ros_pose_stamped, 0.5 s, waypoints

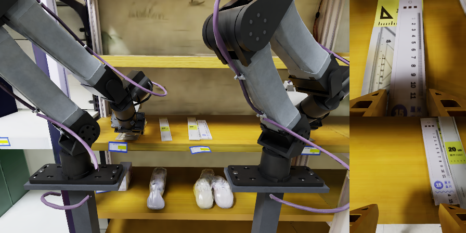R 186 -341 63, 79 0 -62, 0 -100 0, 55. L 220 147 28, 72 4 -70, -1 -100 -7, 35. Camera -414 -8 282, 95 2 -31, 2 -100 0
right_pose: {position: {x: 0.1856, y: -0.3405, z: 0.0630}, orientation: {x: 0.900, y: -0.003, z: 0.436, w: 0.000}}
right_gripper: {position: 0.0551}
left_pose: {position: {x: 0.2197, y: 0.1472, z: 0.0285}, orientation: {x: -0.921, y: 0.018, z: -0.389, w: 0.032}}
left_gripper: {position: 0.0346}

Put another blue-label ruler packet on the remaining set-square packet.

right_pose: {position: {x: 0.1855, y: -0.3405, z: 0.0629}, orientation: {x: 0.900, y: -0.003, z: 0.436, w: 0.000}}
right_gripper: {position: 0.0561}
left_pose: {position: {x: 0.2392, y: 0.1415, z: 0.0289}, orientation: {x: -0.900, y: 0.018, z: -0.435, w: 0.023}}
left_gripper: {position: 0.0303}
